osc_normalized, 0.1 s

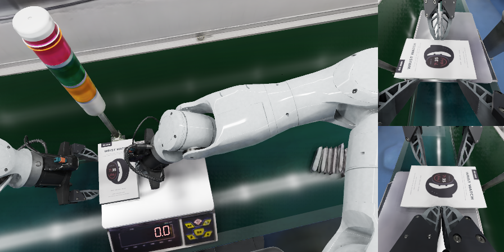R 306 106 125, 5 55 -83, 100 -5 3, 0. L 310 221 122, 0 -56 -83, -100 3 -2, 79. Camera 106 11 782, 41 -8 -91, -20 -98 0

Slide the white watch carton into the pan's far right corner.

[-0.009, -0.035, 0.000, 0.000, 0.000, 0.000, 1.00, -0.007, -0.034, 0.003, 0.000, 0.000, 0.000, -1.00]
